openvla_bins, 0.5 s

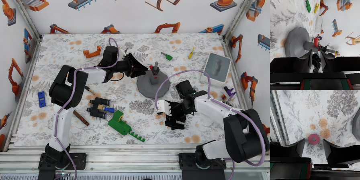R 176 148 989, -50 45 74, -1 -86 51, 71. L 45 -100 1033, 91 -12 40, 28 -55 -79, 29. Camera 948, 1 -50 -87

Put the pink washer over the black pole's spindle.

128 127 128 130 128 128 87 128 128 128 128 128 128 81
